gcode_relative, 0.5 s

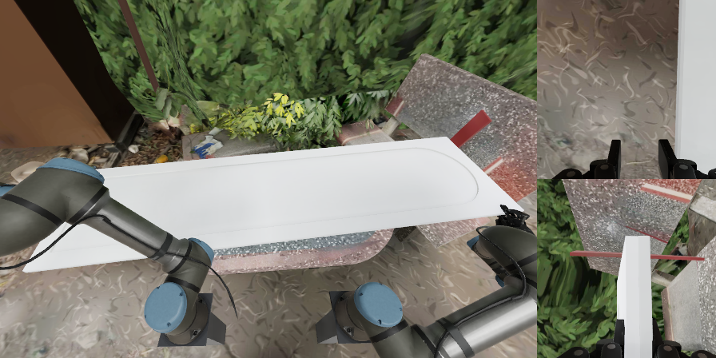R 372 -1019 101, 97 -21 -8, -8 1 -100, 21. L 318 965 89, 0 1 -100, 10 -99 -1, 35. Camera -129 8 911, 65 0 -76, -1 -100 -1

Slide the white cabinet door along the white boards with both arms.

T1 G91 G1 X0.9 Y-7.3 Z0.1 A0.0 B0.0 C0.0 S0.1
T2 G91 G1 X1.4 Y-7.4 Z-0.7 A0.0 B0.0 C0.0 S35.7
